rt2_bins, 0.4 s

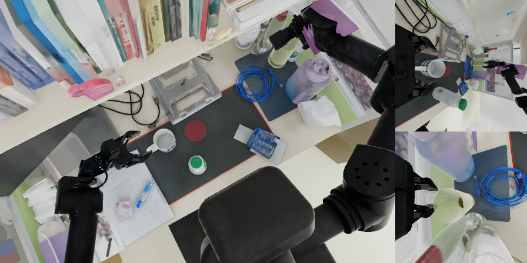R 456 -556 152, -2 -28 -96, 100 -6 0, 39. L 391 136 159, 7 -88 -47, -100 -8 0, 72. Camera 168 48 1154, 17 -9 -98, -48 -88 0

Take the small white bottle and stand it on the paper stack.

0 128 128 128 128 127 128 255 128 128 128 128 128 128 87
